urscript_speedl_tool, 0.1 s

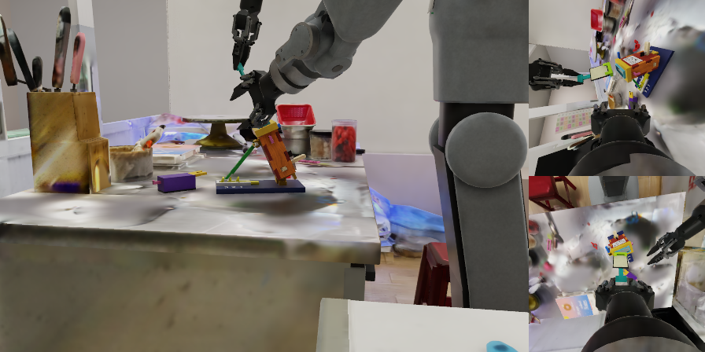R -59 -49 1175, -20 98 5, -30 -2 -95, 34. L -58 54 1049, -53 42 73, 23 91 -36, 65. Camera 236, 0 18 98, 100 0 0

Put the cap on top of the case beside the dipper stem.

speedl(in_tool([-0.001, 0.030, 0.007, -0.08, -0.07, -0.32]), a=5) # right
rq_move(255) # right
speedl(in_tool([0.000, 0.000, 0.000, 0.00, 0.00, 0.00]), a=5) # left
rq_move(90) # left
